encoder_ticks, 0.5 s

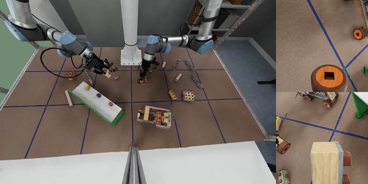R joints 41 -78 116 -52 120 55, 418 -184 242, 16 54 -82, 41 -80 -44, 44. L joints -25 -119 -112 -101 -84 -132, 440 92 178, 44 -21 -87, 73 -48 49, 31. Camera 857 1 809, -41 7 -91, 6 100 5
2512,1160,3368,1454,3412,2675,44,1767,690,776,895,1092,541,31

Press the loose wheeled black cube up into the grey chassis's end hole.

2476,1184,3313,1566,3373,2711,4,1754,751,752,785,1059,536,0
